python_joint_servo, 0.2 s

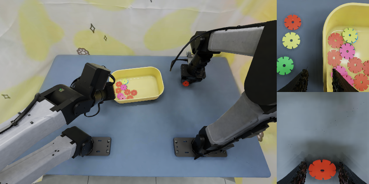R joints 0 103 63 -50 0 6, 304 -226 13, -1 1 -100, -11 -99 0, 41. L joints -29 51 28 -33 -15 -34, 225 151 74, 58 -4 -81, 10 -99 13, 32. Camera -13 7 538, 44 2 -90, 1 -100 -2
right.servo_j([0.007, 1.804, 1.103, -0.876, -0.008, 0.111])
right.gripper.move(0.041)
left.servo_j([-0.509, 0.899, 0.484, -0.580, -0.256, -0.590])
left.gripper.move(0.032)

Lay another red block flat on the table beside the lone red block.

right.servo_j([0.009, 1.745, 1.158, -0.966, -0.007, 0.121])
left.servo_j([-0.411, 0.813, 0.702, -0.910, -0.187, -0.482])
